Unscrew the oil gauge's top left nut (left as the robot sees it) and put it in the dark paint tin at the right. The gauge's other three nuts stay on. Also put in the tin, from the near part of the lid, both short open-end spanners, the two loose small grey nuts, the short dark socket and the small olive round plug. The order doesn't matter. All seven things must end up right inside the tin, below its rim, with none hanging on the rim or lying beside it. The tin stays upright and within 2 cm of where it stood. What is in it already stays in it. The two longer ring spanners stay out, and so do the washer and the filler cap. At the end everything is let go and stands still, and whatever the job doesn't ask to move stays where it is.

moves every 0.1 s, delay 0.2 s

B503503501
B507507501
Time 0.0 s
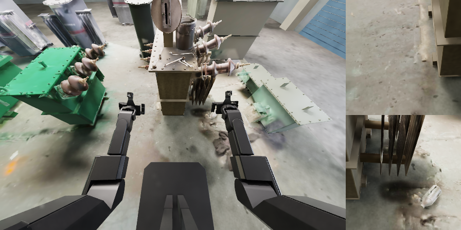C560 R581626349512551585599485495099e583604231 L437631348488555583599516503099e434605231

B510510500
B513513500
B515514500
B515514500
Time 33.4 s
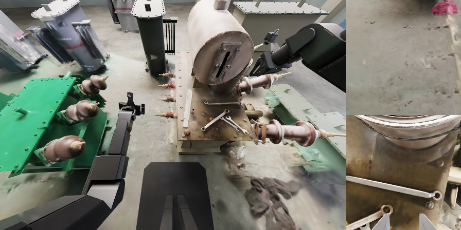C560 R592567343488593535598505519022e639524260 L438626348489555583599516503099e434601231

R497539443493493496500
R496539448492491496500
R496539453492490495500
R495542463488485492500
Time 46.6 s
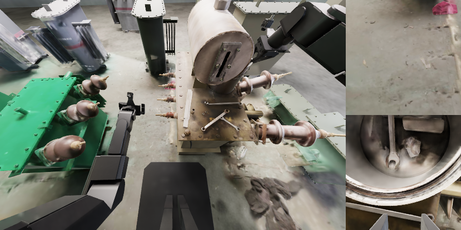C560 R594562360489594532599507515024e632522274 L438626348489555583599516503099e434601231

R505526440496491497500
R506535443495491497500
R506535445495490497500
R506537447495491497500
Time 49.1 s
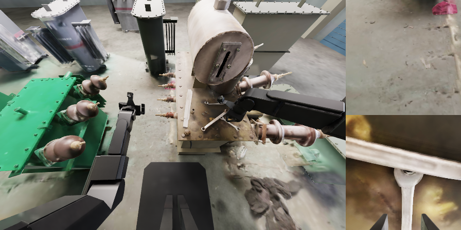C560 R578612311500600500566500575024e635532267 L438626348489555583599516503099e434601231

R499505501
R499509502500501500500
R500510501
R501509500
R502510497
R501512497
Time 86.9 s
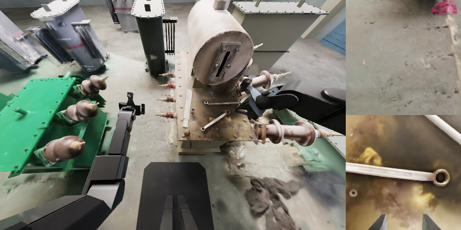C560 R573589312475592531576498565028e643529247 L438626348489555583599516503099e434601231

R443512508500494500505e466545537
R441512509500495503500
R454516510499496500500
R464518513499497499500
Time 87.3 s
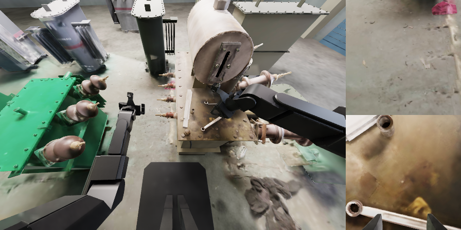C560 R548595314471591528568499573034e631547263 L438626348489555583599516503099e434601231

R479518519
R490521520
R500518517
R501514513
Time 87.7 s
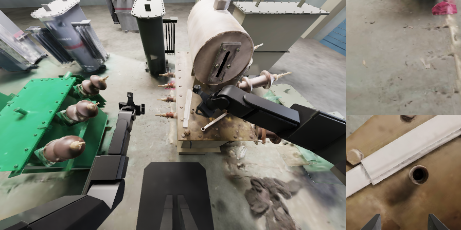C560 R534601319469591526565500576035e620555273 L438626348489555583599516503099e434601231

R500507507
R501503504
R501501502
R501501501
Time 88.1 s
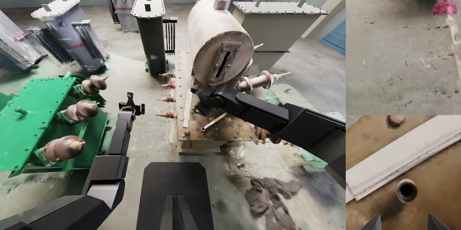C560 R534605323470592526566500575035e618557275 L438626348489555583599516503099e434601231

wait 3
R497508503
R494513505
R493513504
R495512502
R498512502
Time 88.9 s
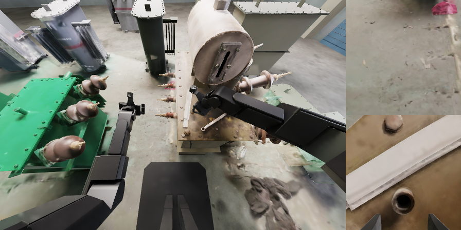C560 R533607324470592527566499575035e616558276 L438626348489555583599516503099e434601231

R498512501
R499509499
R499509498
R498510498
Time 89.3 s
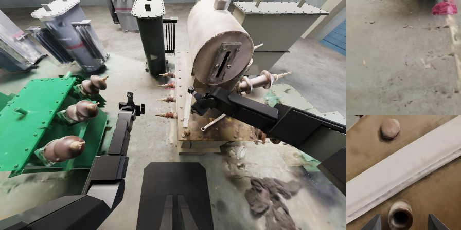C560 R532610326471592527566499575035e615559277 L438626348489555583599516503099e434601231

R498512497
R497512497
R499509497
R500506497
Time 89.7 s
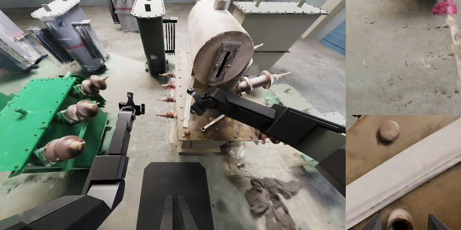C560 R531612327471592527566499575035e614560277 L438626348489555583599516503099e434601231

R500504496
R500504496
R500504496
R500503497
R500501499499500500465
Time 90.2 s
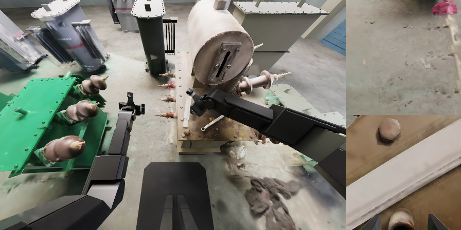C560 R531613327471592527566499575035e613560277 L438626348489555583599516503099e434601231

R500500500499500500465
R500500500500500500479
R500500501500500500483
R500500500500500500483
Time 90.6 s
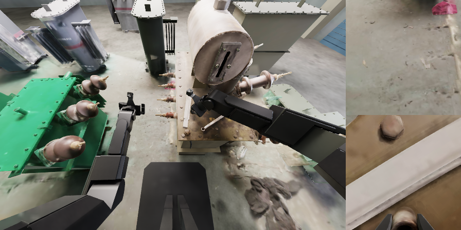C560 R531614326471592526566499575018e613561277 L438626348489555583599516503099e434601231

R500500500500500500483
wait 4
R500492493
R500485486
R500481475
R502480468
R521481471501501500490
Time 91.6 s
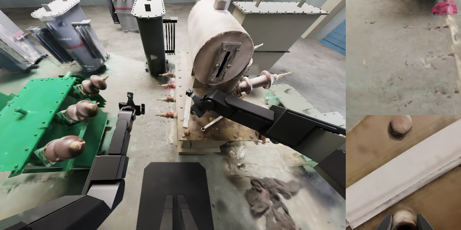C560 R529612323471592525566500575018e614560276 L438626348489555583599516503099e434601231

R536480479501503500490
R553477489501506500490
R560476494501507500490
R563475496502507500490
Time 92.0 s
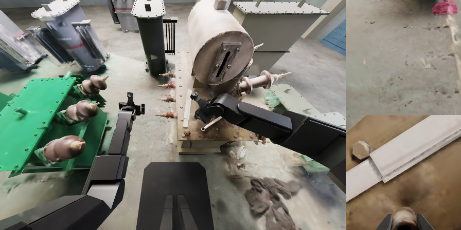C560 R535606313470592525567501574018e621557269 L438626348489555583599516503099e434601231

R563476495502507500490
R563476495502507499490
R563476496502508499490
R561472502502508499490
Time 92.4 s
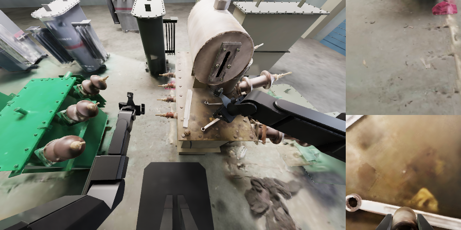C560 R557598311470591528573503568018e636544256 L438626348489555583599516503099e434601231

R560470506501508498490
R555466519502511498490e512468474
R552463530503515499490e507478482
R540459541504516501490
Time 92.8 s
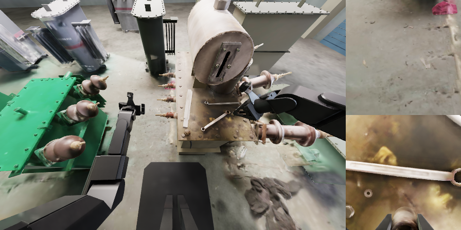C560 R577589310472591529578505562018e645529243 L438626348489555583599516503099e434601231

R533461543502517500490
R522456553504517501490
R507458554504514503490
R500463555503512503490
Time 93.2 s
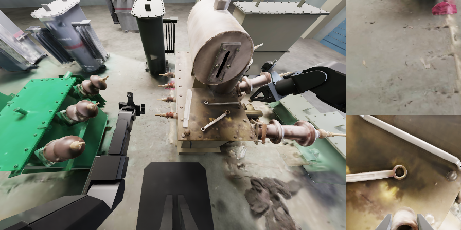C560 R592576323480592535590504543018e645525243 L438626348489555583599516503099e434601231

R504463556503513502490
R506468558504514503490
R505474558503513503490
R504484558501510502490e478490544
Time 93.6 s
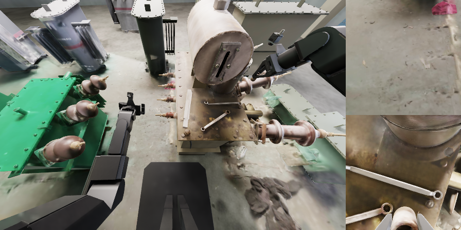C560 R593563344483590540596506527018e640530257 L438626348489555583599516503099e434601231

R503489560500508501490e475485545
R506496559499507500490
R505500560500507501490
R503509553500507501490
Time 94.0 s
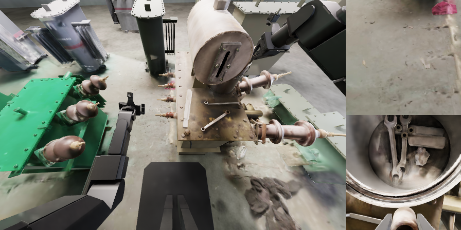C560 R593557366486589543598508515018e631528274 L438626348489555583599516503099e434601231

R504512546500508501490
R503521533499505500490
R501527524499503500490e479499518
R499533515
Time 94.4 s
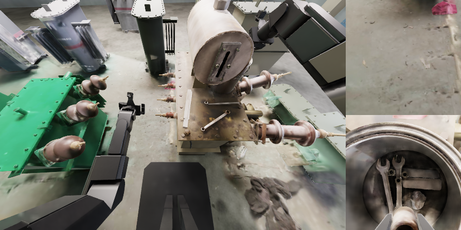C560 R592562386488589544599509509018e619527288 L438626348489555583599516503099e434601231

R499534510
R495533508
R494537505
R493534504
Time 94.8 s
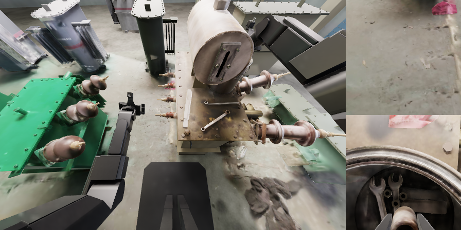C560 R591573393488588545599510507018e612529294 L438626348489555583599516503099e434601231

R493529505
R494525503
R494525501
R496520499
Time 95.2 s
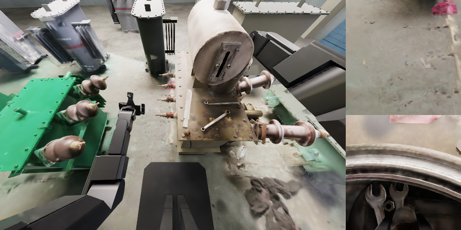C560 R588585395488589545599510507018e607533296 L438626348489555583599516503099e434601231

R497516499
R498507500
R499502500
R500500500500500499515
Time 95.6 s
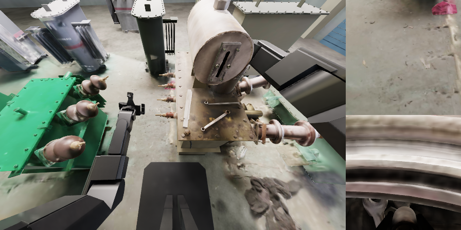C560 R586592395489589544599510506018e604536298 L438626348489555583599516503099e434601231

R501500500500500499515
R500500500500499500513
hold
hold
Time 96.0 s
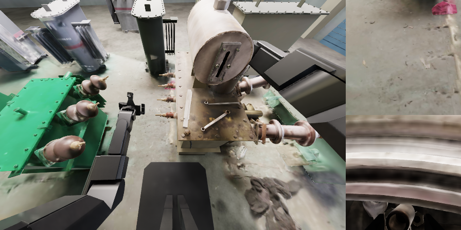C560 R586592395489589544599509507031e604536298 L438626348489555583599516503099e434601231

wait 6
R504491500
R507483499
R512474499
R514465500
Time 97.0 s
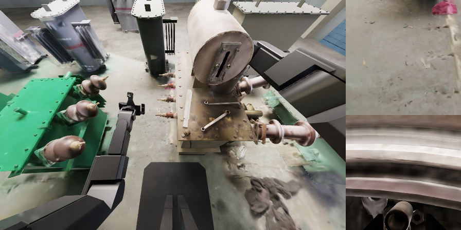C560 R586592394488590543599509507031e604535298 L438626348489555583599516503099e434601231

R522461497503502500500
R522461494502502500500
R518454491
R515445490503501500500
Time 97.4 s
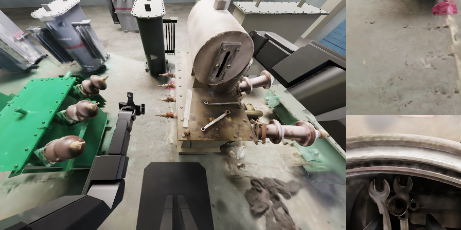C560 R588583393489590542599509508031e608532296 L438626348489555583599516503099e434601231

R515442479504498500500
R515445468504495500500
R513466453504490500500
R508482444504486499500
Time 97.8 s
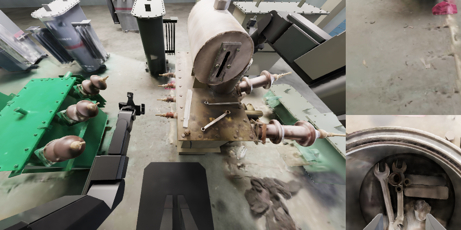C560 R591566386488590541599508509031e617527290 L438626348489555583599516503099e434601231

R506499437502484498500
R505504436501484498500
R506505440502483498500
R508508442502482498500
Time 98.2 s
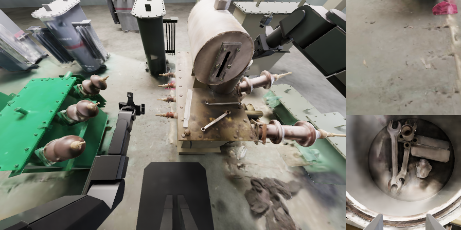C560 R593562366481590540596508528031e631527274 L438626348489555583599516503099e434601231

R511518445501478497500
R512523447501474496500
R513529452500474497500
R513534454499474496500
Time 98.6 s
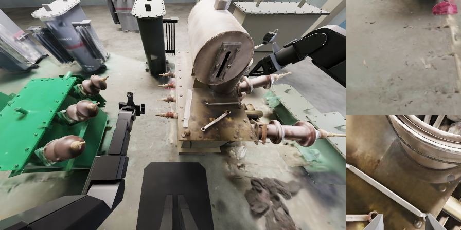C560 R593567345471589535582504558031e640525258 L438626348489555583599516503099e434601231

R507536458499475495500
R501533462499476496500
R489526466499475496500
R479522469499474496500
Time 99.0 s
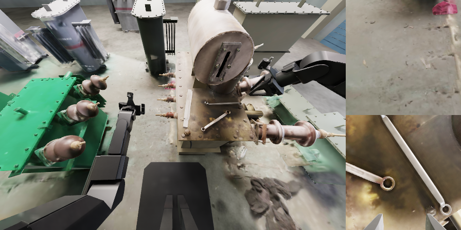C560 R592580328462590523551500586031e643524250 L438626348489555583599516503099e434601231

R462516474500473498506
R444513477500471499506
R437512478501469499507
R438509480501470499500
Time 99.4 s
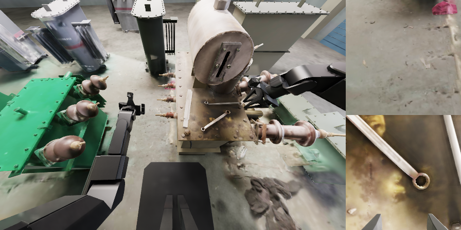C560 R584588317463592508518499598035e642528253 L438626348489555583599516503099e434601231

R440505483502471499505
R440504483502471499500
R441506481501471499505
R442506481501471499500
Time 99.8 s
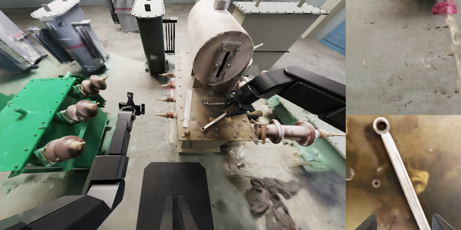C560 R561593309465593493478499597041e633536267 L438626348489555583599516503099e434601231

R443506483502471498500
R444506483502471498500
R452510485501476498500
R461514488501481498500
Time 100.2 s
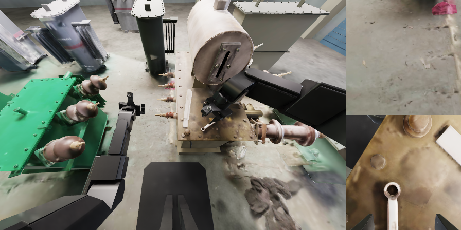C560 R539597302473594481441500581045e618543284 L438626348489555583599516503099e434601231

R478520492501491499500
R487523493
R495521492e496513496
R495514495e497504500
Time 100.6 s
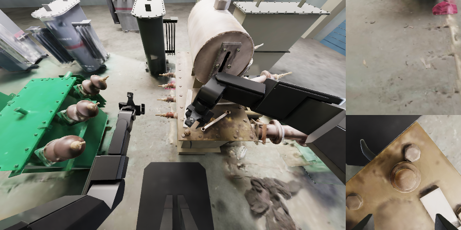C560 R525603298480596478424499565045e603548293 L438626348489555583599516503099e434601231

R498503501
R498499502
R499498501
R499498501
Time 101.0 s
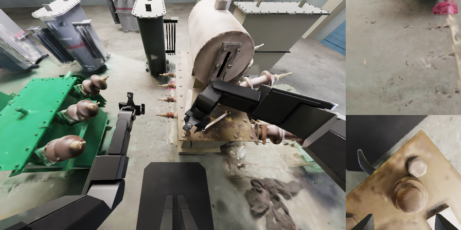C559 R520615301479595476425500566045e599558298 L434633354489555583599516503099e430607237

R499498502
R499498502
R499499501
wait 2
R497506499
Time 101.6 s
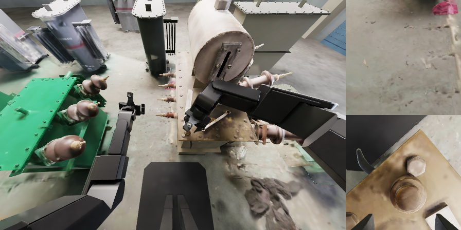C559 R520615301479595477425500566045e599558298 L434633354489555583599516503099e430607237

R495512498
R495512497
R497512496e496504500
R498510499e498499502
R501510497
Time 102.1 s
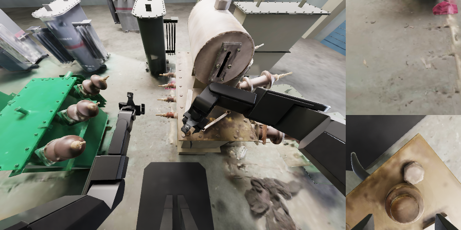C559 R518618301479595477424499565045e597560298 L434633354489555583599516503099e430607237

R501506499
R500506498
R499508498
R499510496e497499502
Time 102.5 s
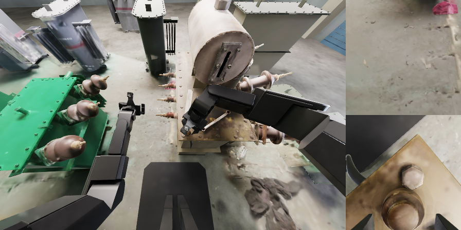C559 R518620301479595478424499566045e597560298 L434633354489555583599516503099e430607237

R499509496e497497503
R503506497
R502501501
hold
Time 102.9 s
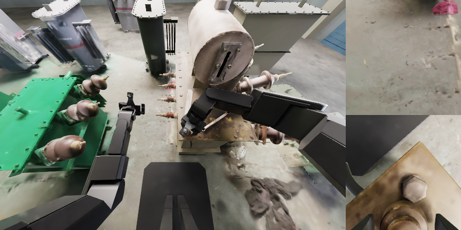C559 R517623299479595477425499566045e596560298 L434633354489555583599516503099e430607237

hold
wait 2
R502501501500500499460
R501501501500500499460
R501500500499500500468
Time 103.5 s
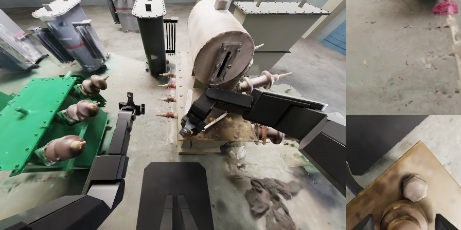C559 R517623299479595477425499566039e596560298 L434633354489555583599516503099e430607237

R500500500500500500468
R500500501500500500468
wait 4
R500489500
R500478500
R510471505501505501490
